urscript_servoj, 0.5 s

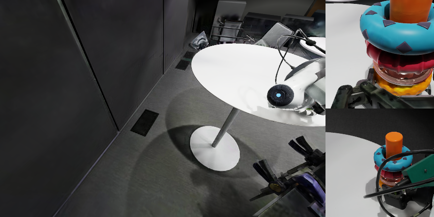R joints -7 35 1 -137 -89 112 -8, 384 -254 55, -6 -92 -38, -100 7 -1, 88. Camera 282 521 452, 62 -29 -73, -42 -91 0
servoj([-0.1174, 0.6125, 0.0183, -2.3872, -1.5481, 1.9568, -0.1325])
rq_move(0)

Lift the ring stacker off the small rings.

servoj([-0.1269, 0.6046, 0.0149, -2.3817, -1.5625, 1.9638, -0.1550])
rq_move(122)
